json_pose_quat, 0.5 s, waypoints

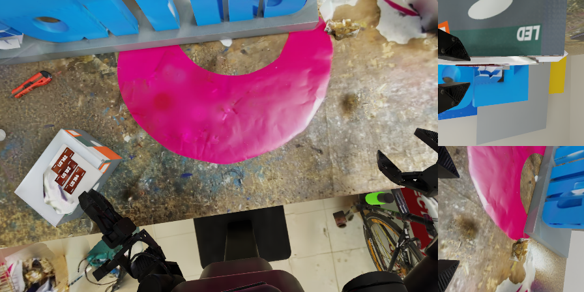R 263 -450 159, 76 30 -58, 36 -93 0, 103. L 229 378 146, 83 56 0, 0 0 100, 30. Camera 297 -47 852, 2 6 -100, -15 -99 -6
{"right": {"position": [0.263, -0.450, 0.159], "rotation": [0.085, -0.875, -0.164, -0.448], "gripper": 0.103}, "left": {"position": [0.229, 0.378, 0.146], "rotation": [0.334, 0.332, 0.624, 0.623], "gripper": 0.030}}

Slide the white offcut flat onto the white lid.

{"left": {"position": [0.235, 0.383, 0.146], "rotation": [0.333, 0.334, 0.624, 0.624], "gripper": 0.031}}
